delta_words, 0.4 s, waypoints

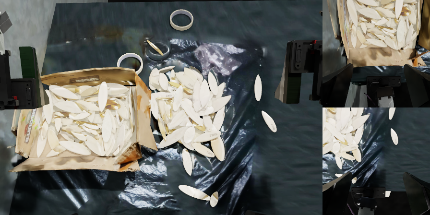R 274 384 184, -1 87 50, 100 0 1, 87. L -274 393 173, 1 89 46, 100 -1 1, 87. Camera 699, 0 93 36, 100 0 0

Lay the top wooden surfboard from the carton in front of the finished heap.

L right 23 down 35 away 1 tipnear 6 tipright 1 close 47
